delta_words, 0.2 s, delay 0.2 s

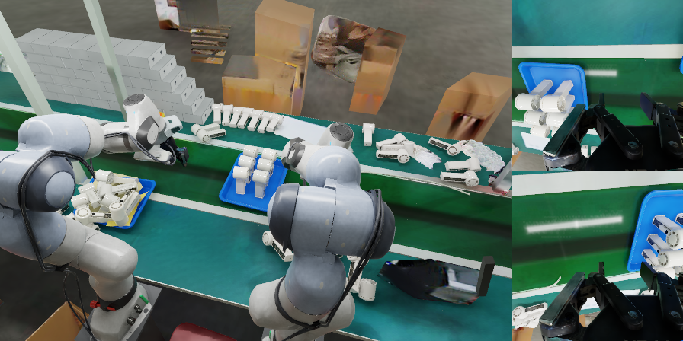R 220 873 864, -6 92 40, -95 -18 27, 56. L -302 870 924, 21 96 18, -95 15 28, 56. Camera 1128, 0 70 71, 100 0 0

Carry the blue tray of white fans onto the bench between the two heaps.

R left 5 down 30 away 65 ccw 1 tipleft 3 close 4 L right 34 down 32 away 34 tipnear 4 cw 1 tipright 2 close 5
